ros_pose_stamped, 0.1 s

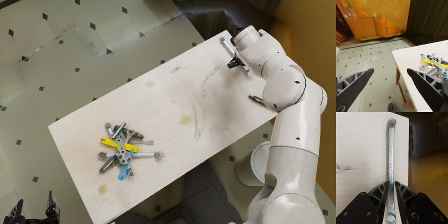R 461 -602 24, 18 -28 -94, 0 -96 28, 15. L 363 298 168, 81 -22 -55, -28 -96 -3, 82. Camera 158 -44 972, 28 -17 -95, -53 -85 0
right_pose: {position: {x: 0.4614, y: -0.6024, z: 0.0243}, orientation: {x: 0.986, y: 0.011, z: 0.089, w: 0.142}}
right_gripper: {position: 0.0153}
left_pose: {position: {x: 0.3629, y: 0.2984, z: 0.1680}, orientation: {x: 0.871, y: -0.132, z: 0.471, w: 0.054}}
left_gripper: {position: 0.0824}

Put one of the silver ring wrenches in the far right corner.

right_pose: {position: {x: 0.4604, y: -0.6018, z: 0.0260}, orientation: {x: 0.986, y: 0.011, z: 0.090, w: 0.137}}
right_gripper: {position: 0.0290}
